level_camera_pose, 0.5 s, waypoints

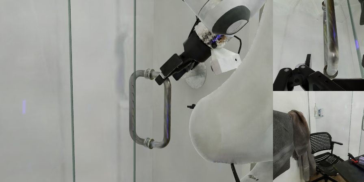R 81 197 1103, -58 71 40, -58 -1 -82, 88. Camera 652, 0 20 98, 100 0 0
R520549526442571540442499418088

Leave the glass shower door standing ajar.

R518551529442571540443499418044
